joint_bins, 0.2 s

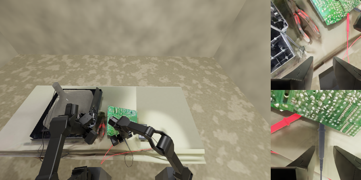R joints 55 127 98 -62 0 27, 236 63 24, -1 -2 -100, 48 -88 1, 22. L joints 7 66 69 -79 13 40, 215 267 205, 26 -19 -95, -56 -83 1, 24. Camera -68 11 884, 67 -2 -74, -1 -100 2

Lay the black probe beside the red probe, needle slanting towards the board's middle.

128 107 127 119 130 120 71 128 128 128 128 128 128 72
